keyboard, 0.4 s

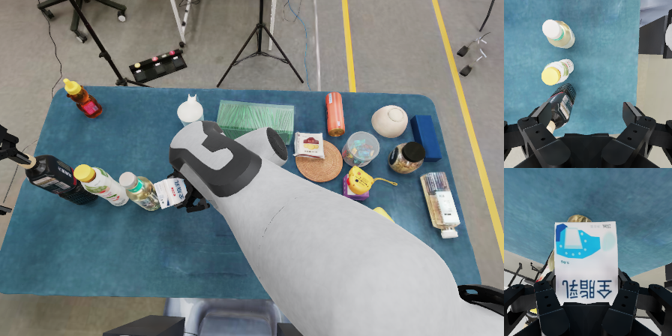R -187 672 204, -73 68 -8, 33 26 -91, 59. L -425 474 155, 0 100 -1, -7 -1 -100, 85. Camera 839, 1 93 37, 100 -1 0

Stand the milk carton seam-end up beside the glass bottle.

R> a5 f26 k12 e13 j13 x40
